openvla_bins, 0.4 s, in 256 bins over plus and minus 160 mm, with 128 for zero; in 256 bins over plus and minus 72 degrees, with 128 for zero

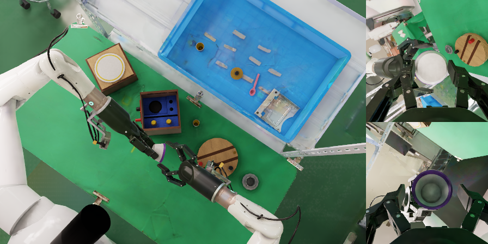R -69 105 1217, -76 -49 43, -33 86 39, 87. L -97 99 1210, 64 64 42, -14 -44 88, 56. Camera 1539, 0 -16 -99

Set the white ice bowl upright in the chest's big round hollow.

129 128 129 128 128 128 148 128 128 128 128 128 128 109
